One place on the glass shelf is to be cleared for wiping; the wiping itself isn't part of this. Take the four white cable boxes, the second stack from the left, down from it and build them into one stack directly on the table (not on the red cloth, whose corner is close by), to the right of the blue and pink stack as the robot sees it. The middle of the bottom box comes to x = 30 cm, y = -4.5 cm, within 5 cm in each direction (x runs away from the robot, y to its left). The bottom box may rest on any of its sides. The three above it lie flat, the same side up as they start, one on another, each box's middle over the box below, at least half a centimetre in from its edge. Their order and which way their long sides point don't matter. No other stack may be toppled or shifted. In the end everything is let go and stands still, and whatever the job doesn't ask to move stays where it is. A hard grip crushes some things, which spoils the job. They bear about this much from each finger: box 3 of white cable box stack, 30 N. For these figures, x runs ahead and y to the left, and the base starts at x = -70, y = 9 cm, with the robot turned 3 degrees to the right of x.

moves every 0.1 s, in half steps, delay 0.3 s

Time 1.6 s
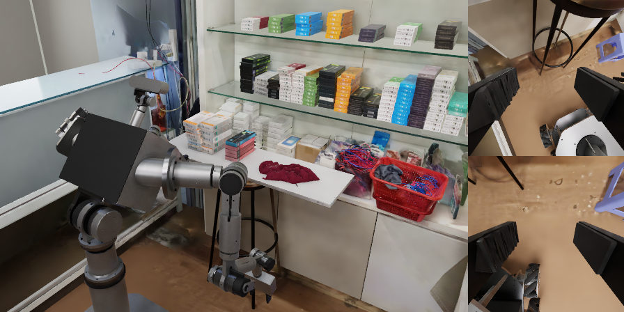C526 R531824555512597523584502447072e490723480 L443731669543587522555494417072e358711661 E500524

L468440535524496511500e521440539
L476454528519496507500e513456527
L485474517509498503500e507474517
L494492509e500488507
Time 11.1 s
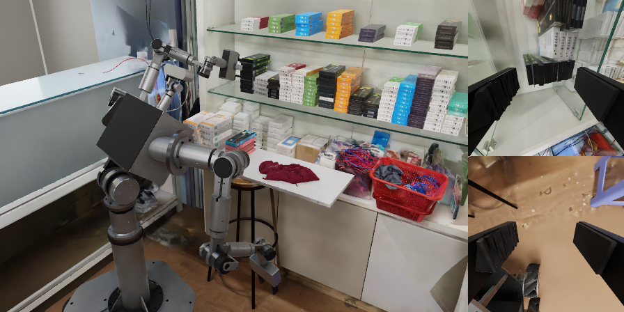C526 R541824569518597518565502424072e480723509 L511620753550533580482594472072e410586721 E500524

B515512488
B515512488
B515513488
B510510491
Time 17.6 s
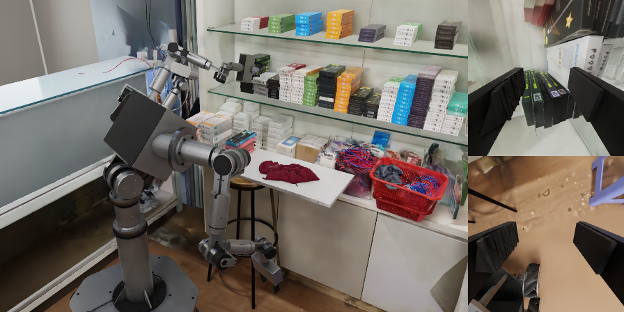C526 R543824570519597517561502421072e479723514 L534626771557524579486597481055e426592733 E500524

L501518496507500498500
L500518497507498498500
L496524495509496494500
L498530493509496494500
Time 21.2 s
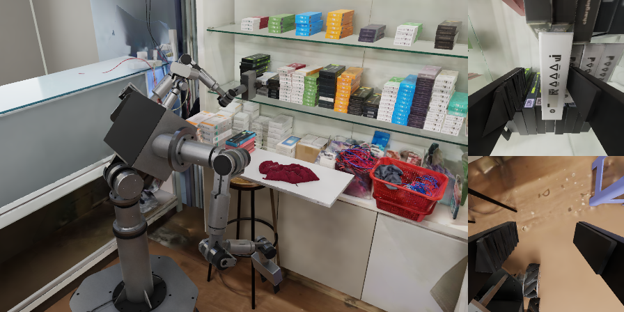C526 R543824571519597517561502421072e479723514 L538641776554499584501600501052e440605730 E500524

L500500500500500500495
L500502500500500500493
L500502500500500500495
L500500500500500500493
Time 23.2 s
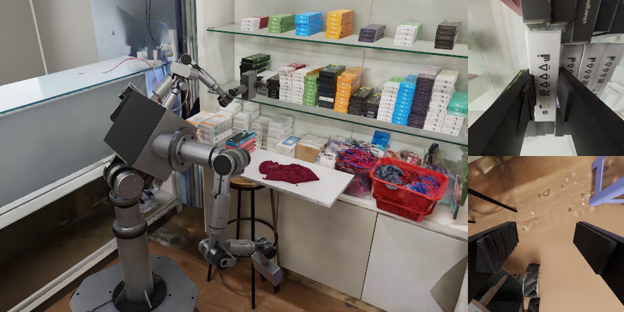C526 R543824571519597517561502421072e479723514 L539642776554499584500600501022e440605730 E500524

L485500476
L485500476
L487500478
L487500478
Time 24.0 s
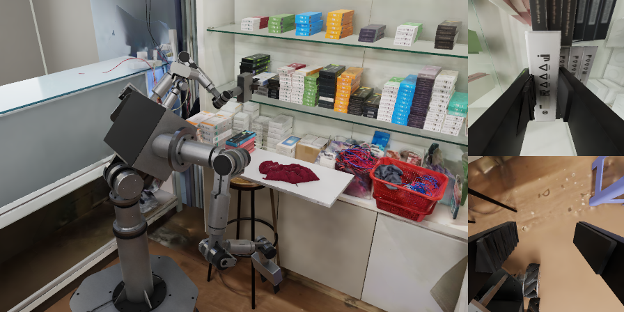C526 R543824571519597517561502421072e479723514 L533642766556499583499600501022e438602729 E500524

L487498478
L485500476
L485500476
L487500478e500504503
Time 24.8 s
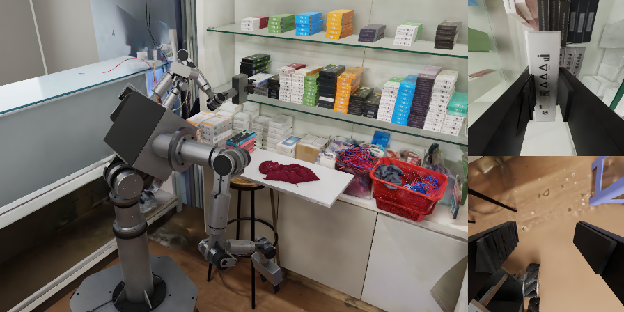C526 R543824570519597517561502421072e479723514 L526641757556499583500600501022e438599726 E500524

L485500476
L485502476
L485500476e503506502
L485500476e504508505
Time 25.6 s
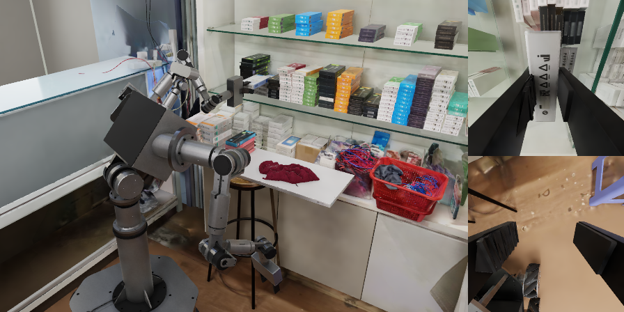C526 R543824570519597517561502421072e479723514 L520641747556499583500600501022e438599724 E500524

L485500476e506510502
L485500476e506512505
L488504476
L487502478
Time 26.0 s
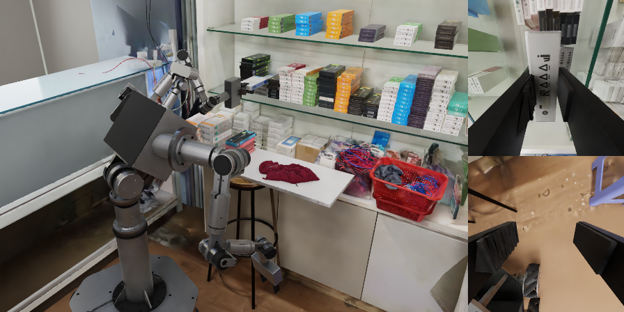C526 R543824570519597517561502421072e479723514 L517641743556499583500600501022e439599723 E500524

L485502476
L488500479
L491500478e508514503
L491500476e512518504
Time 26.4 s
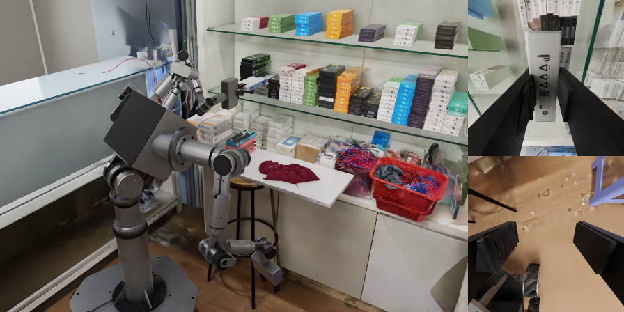C526 R543824571519597517561502421072e479723514 L513641738556499583500600501022e440600722 E500524

L492504474
L491502476
L489500474
L493500482
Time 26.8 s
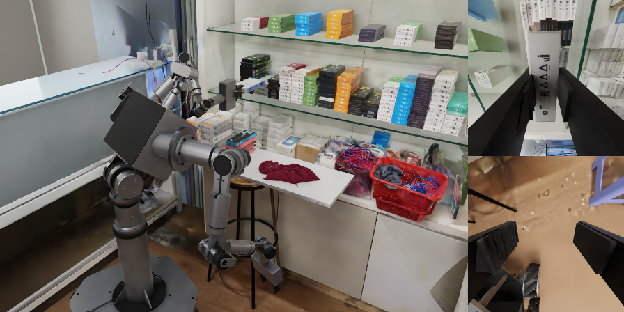C526 R543824571519597517561502421072e479723514 L511642733556499583500600501022e441602721 E500524

L496500482e510516503
L492500477e512518501
L492504477
L491500478
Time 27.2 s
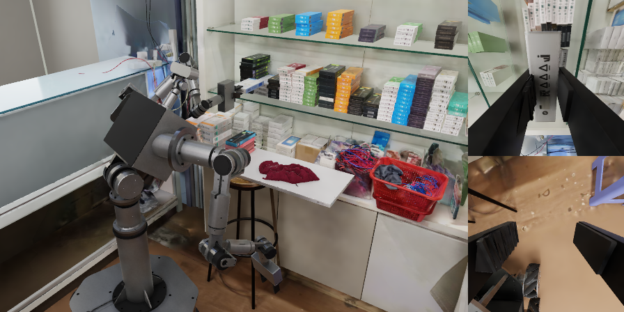C526 R543824571519597517561502421072e479723514 L509641728556499583500600501022e443602718 E500524

L493500480
L494500481
L497500488e509518504
L498494486e508518506
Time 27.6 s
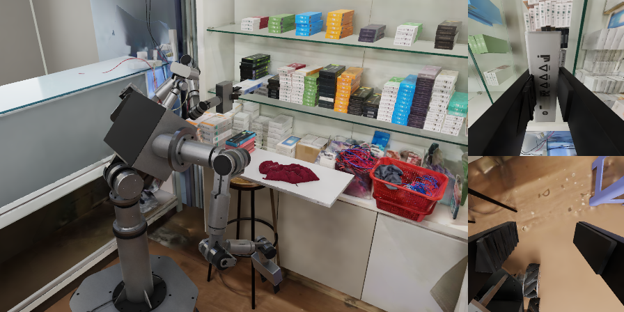C526 R543824571519597517561502421072e479723514 L507641723556499583500600501022e445604717 E500524

L497490480
L497484478
L497484478
L497486478
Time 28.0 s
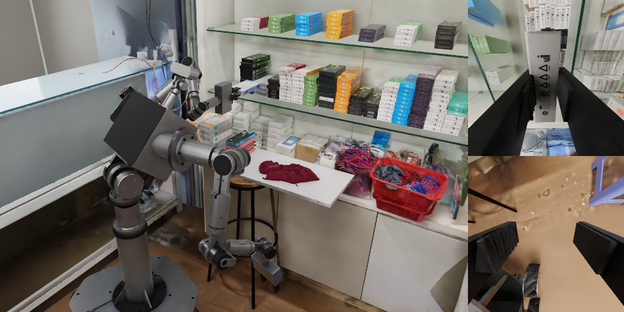C526 R543824571519597517561502421072e479723514 L506641720556500583500600501022e446606715 E500524

L499488482e506508495
L500494490e508512503
hold
hold
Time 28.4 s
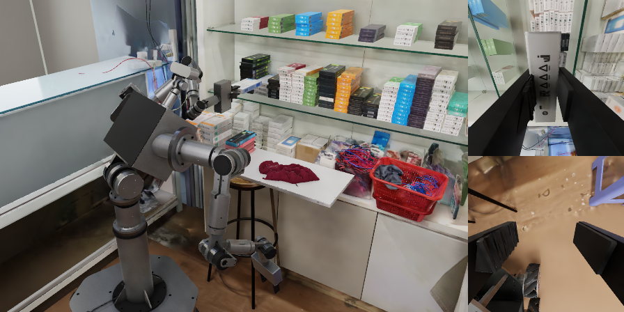C526 R543824571519597517561502421072e479723514 L505637715556499583500600501022e446605712 E500524

hold
L507510498e505506496
L521542488499498504500e520524477
L538582476498496506500e535548454
L549614461498496509500e545570433
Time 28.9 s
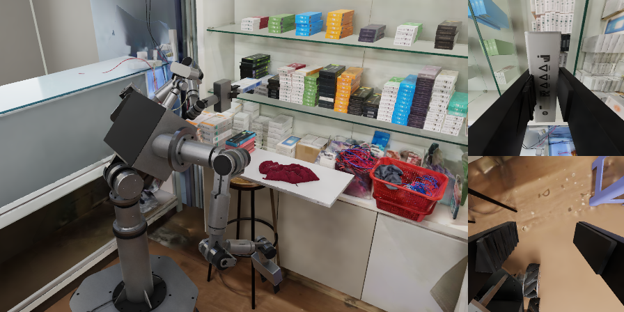C526 R543824571519597517561502421072e479723514 L506637714556499583500600501022e447607711 E500524

L551638448498496509500e545590419
L545650439498498506500e538604409
L537654430e526608405
L526646422497504500500e512608404
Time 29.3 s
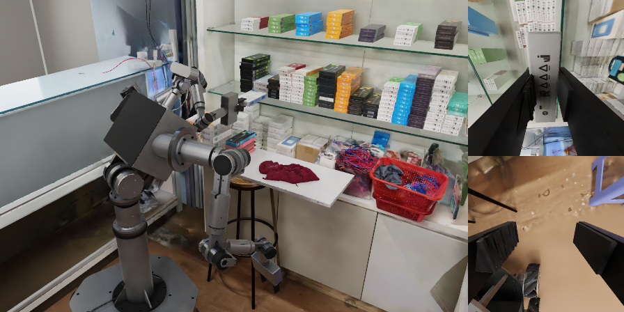C526 R543824571519597517562502421072e479723514 L514656708553503584496600499022e454618701 E500524

L514630421494506498500e497598413
L507608428494506498500e488582426
L500578440494506498500e485562444
L497546463496504499500e490536467
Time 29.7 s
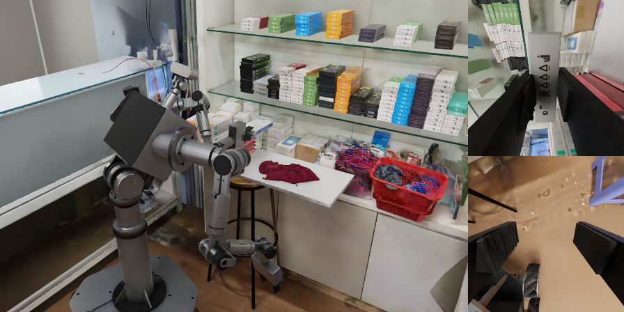C526 R543824571519597517562502421072e479723514 L522688692555506584494600496022e458640682 E500524

L499516484e495514486
hold
hold
hold
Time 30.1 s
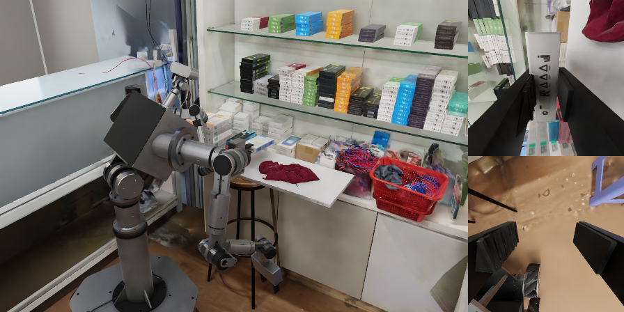C526 R543824571519597517562502421072e479723514 L522703682557510582494600493022e456652671 E500524

hold
L502524517492502507500e505486514
L499568544475502516500e512458534
L490568550472500517500e511452538
L492526527488498509500e506476519
L500502507
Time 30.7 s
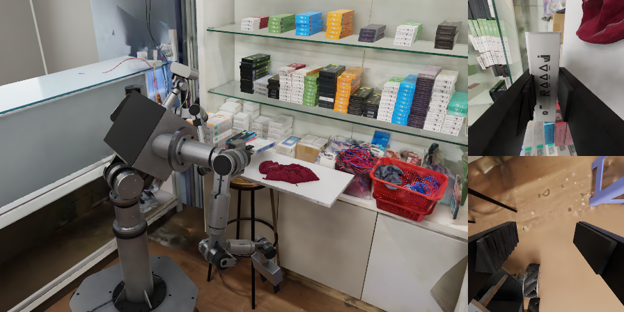C526 R543824570519597517561502421072e479723514 L522708684558517580490599487022e457650672 E500524

hold
hold
hold
L500504500
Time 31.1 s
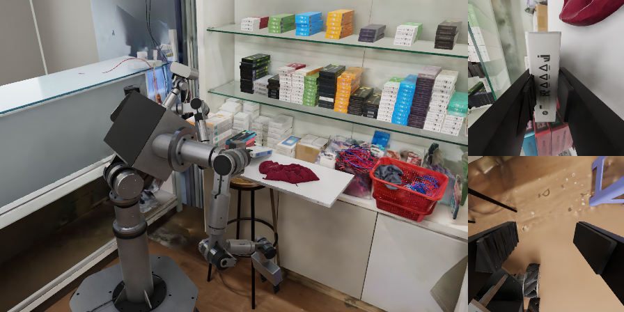C526 R543824570519597517561502421072e479723514 L521714689556527579485596478022e458645677 E500524

L500510500
L498514499490500507532e507510538
L497520498478502516532e511500563
L496524499474500518510
L496520499475498516500
L492510491487500508500
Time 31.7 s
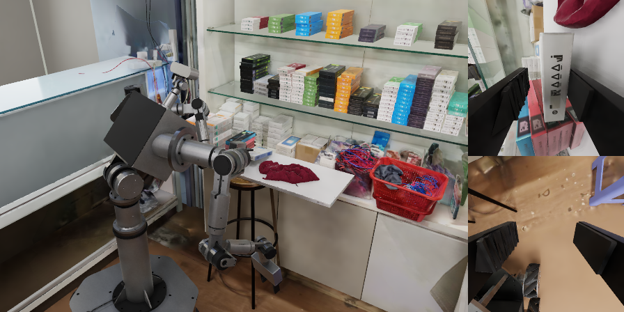C526 R543824570519597517561502421072e479723514 L521716689555533577480594473049e459646680 E500524

L486502482
L484500475e500520497
L484500475e500524500
L484506478
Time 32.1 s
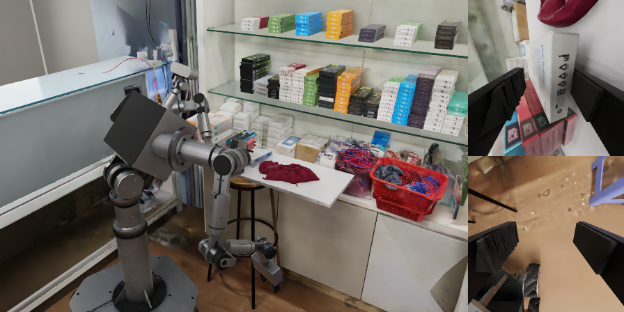C526 R543824570519597517561502421072e479723514 L520719688552547571472588461054e460644688 E500524

L486494482
L488484483
L488484483
L494478488e501508506
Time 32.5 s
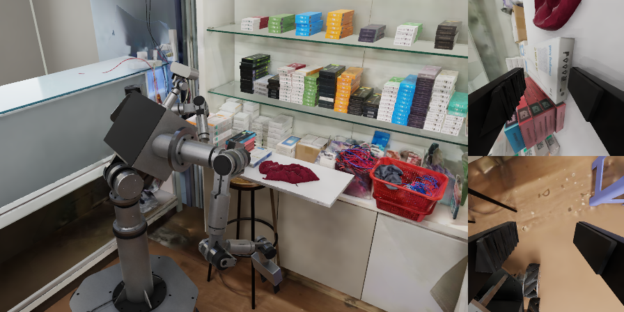C526 R543824570519597517561502421072e479723514 L516719683551548571472588461054e460646687 E500524

L499474494501500498500e501510508
L498478496
L497474498503500500500
L498472496504500498500
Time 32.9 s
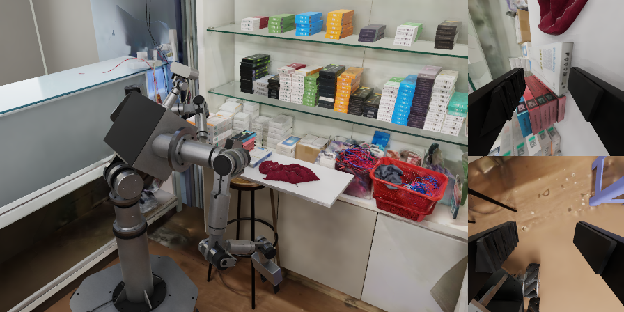C526 R543824570519597517561502421072e479723514 L515714680552547571473588462054e460646686 E500524

L500482497
L500482497501500498500e501508506
L498474496502500497500e501508506
L498476496
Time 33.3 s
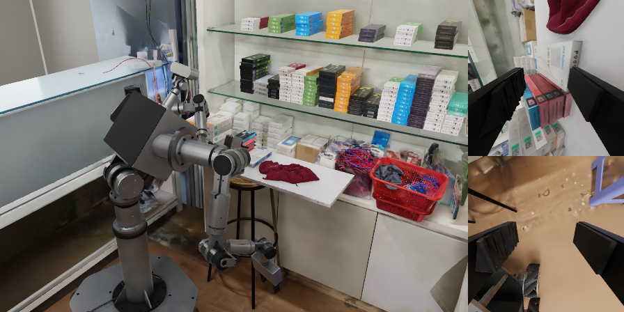C526 R543824570519597517561502421072e479723514 L514709680552545572474589463054e460644686 E500524

L498474496503500500500
L497472498504500498500
L498482499
L501494498
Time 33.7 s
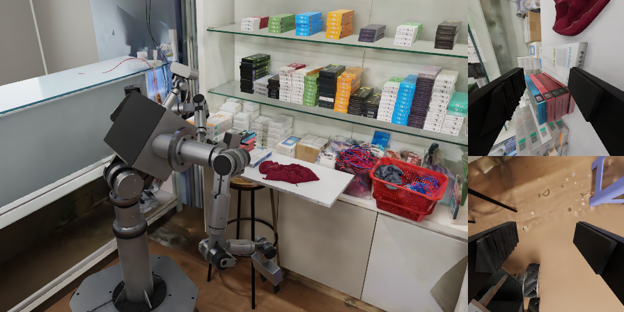C526 R543824570519597517561502421072e479723514 L514704679553543573475590465055e460644687 E500524

Le500512503
Le502512504
hold
hold
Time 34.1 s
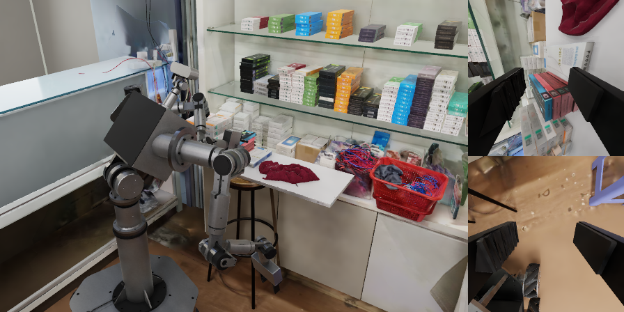C526 R543824570519597517561502421072e479723514 L513700678553542574476591466055e459643687 E500524

hold
L508490513e500492507
L533466547506500499500e500468527
L561432593511498496500e497436550
L575396633514496495500e487408575
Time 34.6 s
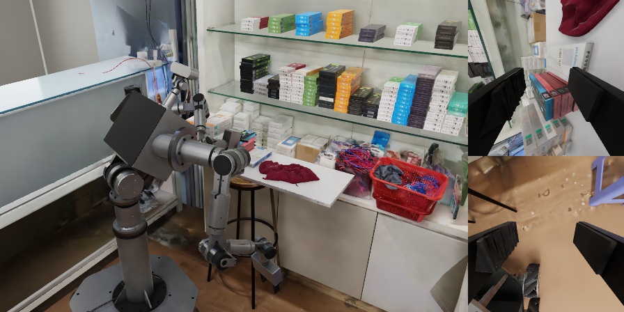C526 R543824570519597517561502421072e479723514 L514700679553542574476591466055e459642688 E500524

L575364668514496495500e471386593
L561342690511496496500e450374605
L538328700508494496500e427374605
L510330697504494495500e409384602
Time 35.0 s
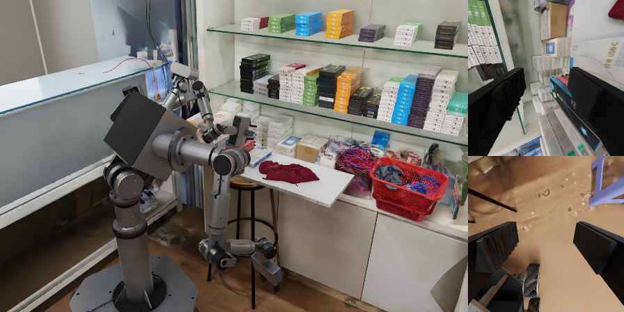C526 R543824570519597517561502421072e479723514 L527684701553535577477594473055e457628700 E500524

L486344684498496496500e397402595
L469366659494498495500e395422584
L463396627494500495500e404446568
L468428591495502496500e426466550
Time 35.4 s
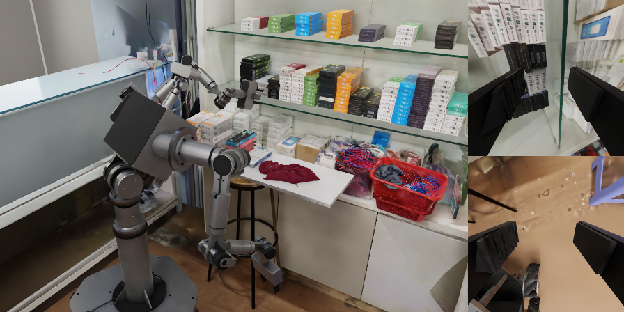C526 R543824570519597517561502421072e479723514 L534649742552531579478595477055e442603721 E500524

L479458552e454482528
L491484518e483494510
L498498503
L500500500
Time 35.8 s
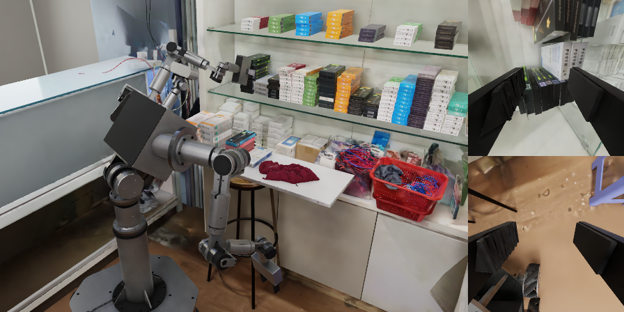C526 R543824571519597517561502421072e479723514 L528629766554533578481594474055e424592734 E500524

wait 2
L514504511498502499500e505506504
L547512540498504496500e520520507
L575520576500504493500e538538509
L586524602505504494500e547550510
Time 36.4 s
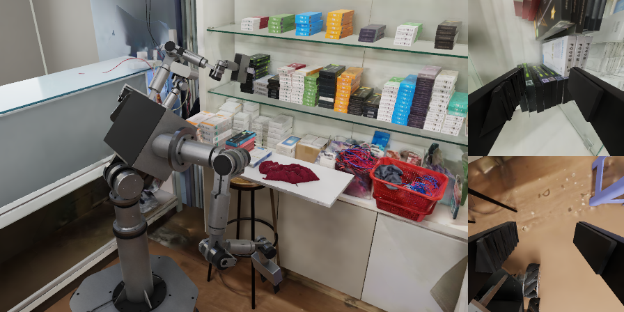C526 R543824571519597517562502421072e479723514 L527628768554533577481594473055e423592736 E500524

L579524609510504497500e547554510
L559520591511506498500e538548509
L531512558508504499500e521530508
L509506524e509514502
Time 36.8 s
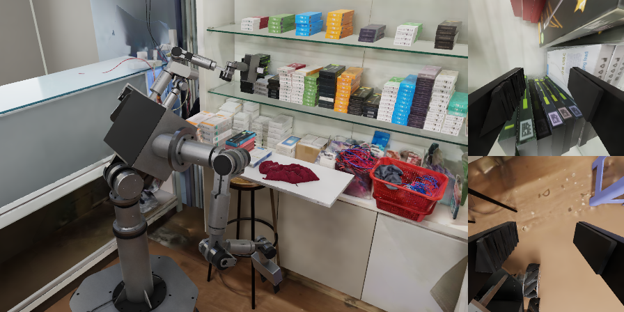C526 R543824571519597517562502421072e479723514 L544632785559529575484596475055e430599738 E500524

L502502504
hold
hold
hold
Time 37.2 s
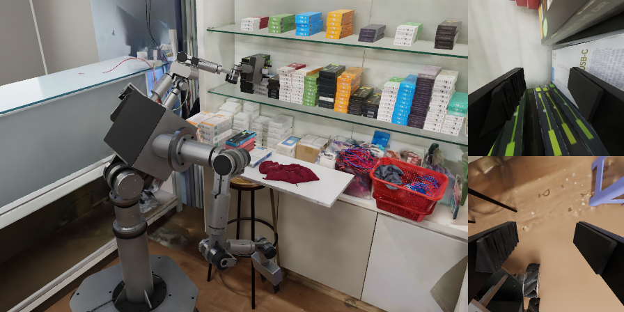C526 R543824571519597517562502421072e479723514 L550635795561526575484597480055e434605739 E500524

L500512500
L500522500
L500524500
L500526500
L494514491
L488504479
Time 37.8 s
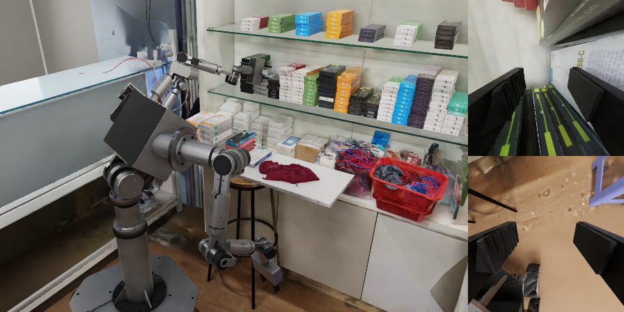C526 R543824571519597517562502421072e479723514 L551636795561525575484597481055e434606739 E500524

L488500476
L488500476
L486500475
L486500475
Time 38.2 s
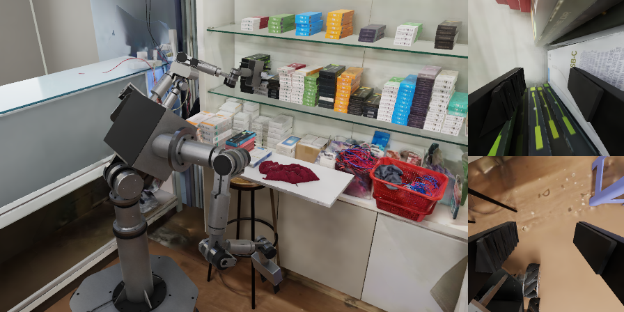C526 R543824571519597517562502421072e479723514 L549638793561524576484597482055e434605740 E500524

L488500476
L490500480
L494490488
L496478492
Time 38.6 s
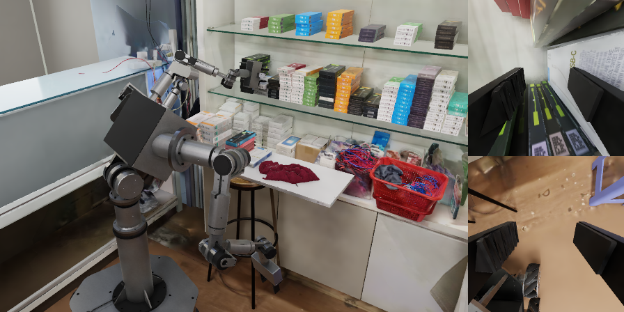C526 R543824571519597517562502421072e479723514 L546638788561524576484597482055e432603740 E500524

L495476494
L491486486
L487496478500498500500
L487498478
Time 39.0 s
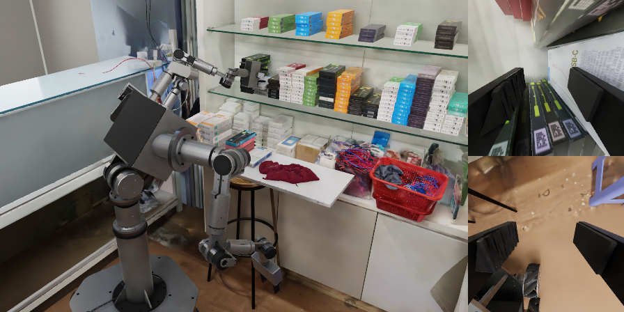C526 R543824571519597517562502421072e479723514 L544637785561525575484597480055e430601739 E500524

L487498478500498500500
L485498476
L492500484500498500500
L492498487
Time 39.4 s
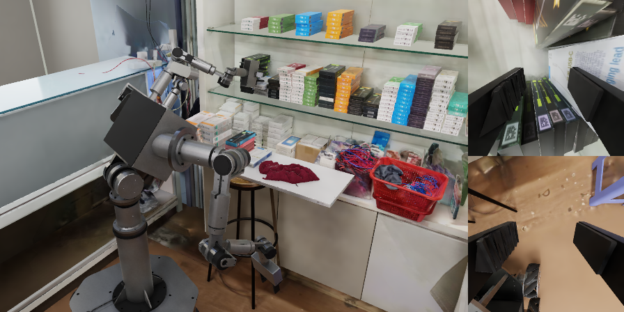C526 R543824571519597517562502421072e479723514 L541636781560525576484597481055e429599738 E500524

L489498484
L489500484500498500500
L491500486
L492500484
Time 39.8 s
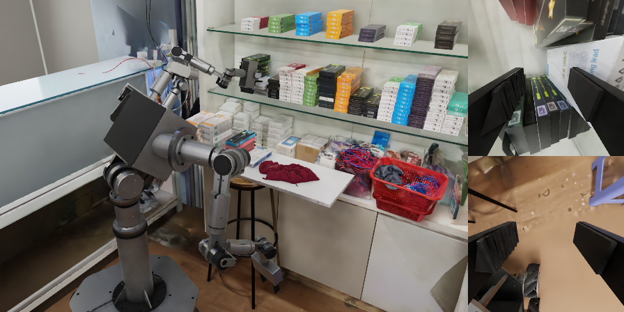C526 R543824571519597517562502421072e479723514 L539635777559525577484597481055e429597737 E500524

L492498487500498500500
L493498490
L494500491
L494500491
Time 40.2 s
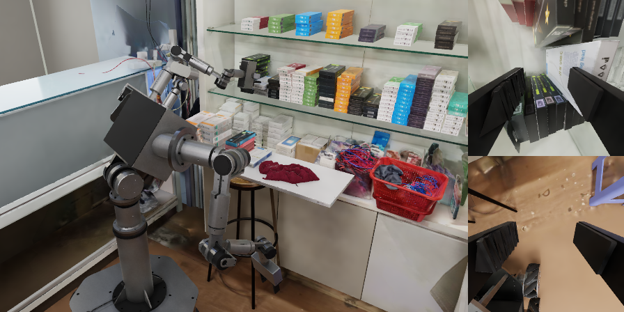C526 R543824571519597517562502421072e479723514 L537635774558525578484597481055e428596736 E500524

L498498493498498499500
L494492488
L489486484
L489482482
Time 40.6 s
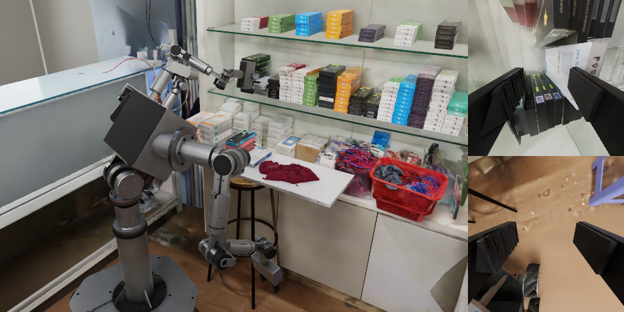C526 R543824571519597517562502421072e479723514 L536635772557525578484597480055e428595735 E500524

L494490488
L498496496
hold
hold
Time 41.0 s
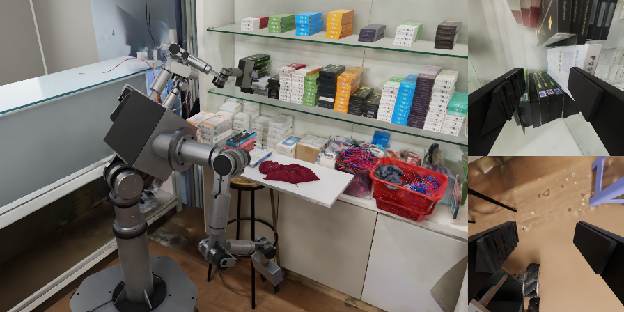C526 R543824571519597517561502421072e479723514 L534632769557525578485597480055e427593734 E500524

hold
L498512499504500498500
L496524499509500494500
L493528500510498493500
L494528498509498494500
L497518498507500498500
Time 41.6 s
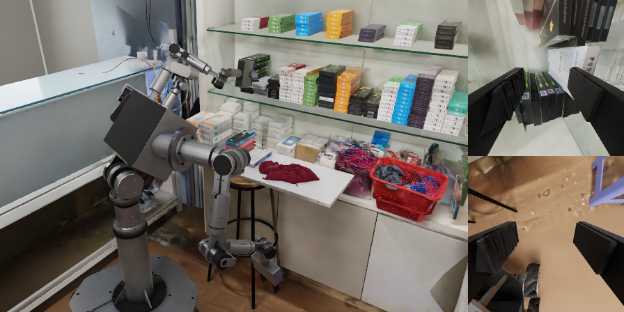C526 R543824571519597517562502421072e479723514 L533633768557522579487597482055e427594733 E500524

L496520499507500498500
L494524498509498494500
L494528498509498494500
L494528498509500494500
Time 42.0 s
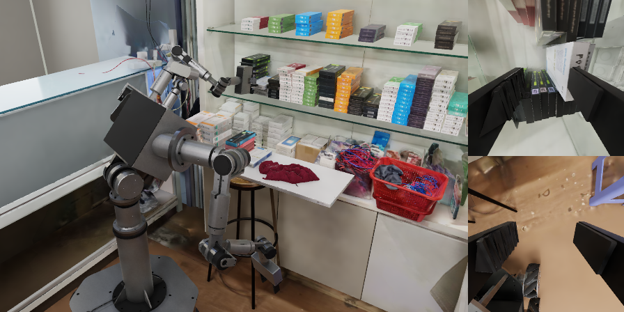C526 R543824571519597517562502421072e479723514 L532638768557515581491599488055e430597734 E500524

L496520499505500496500
L500518500506500495500
L502520501510500493500
L503524502510500497500
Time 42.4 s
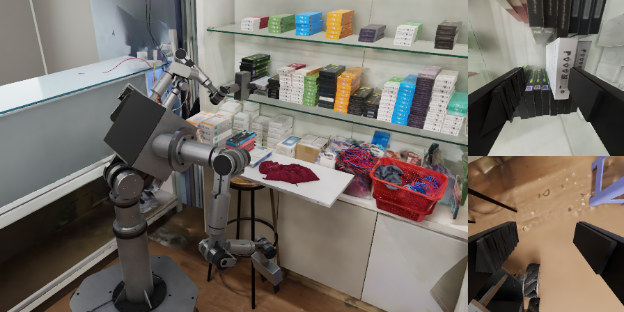C526 R543824571519597517562502421072e479723514 L530643768557507582496600494055e434600734 E500524

L502516501e511522508
L504510505e503518512
L508506513
L506504509
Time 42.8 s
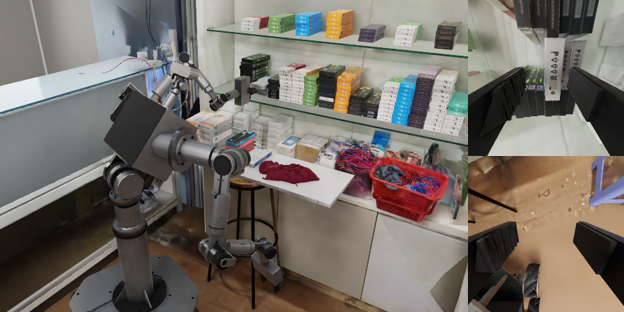C526 R543824571519597517562502421072e479723514 L531647768557500582499600500055e438604733 E500524

L504502508
L507500510
L507500510
L506500509
